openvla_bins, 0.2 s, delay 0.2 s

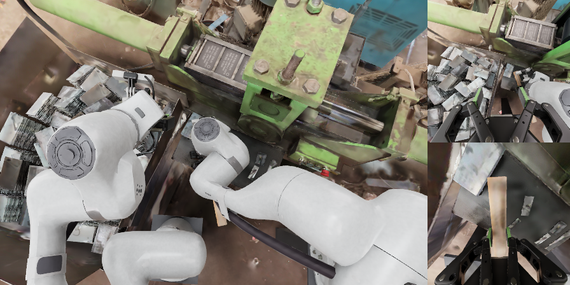R -18 54 943, 0 25 97, 98 -19 5, 35. L -170 -71 646, 5 -26 96, 99 10 -3, 88. Camera 996, 0 -25 -97

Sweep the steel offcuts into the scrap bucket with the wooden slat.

128 130 135 128 128 128 59 128 128 128 128 128 128 255
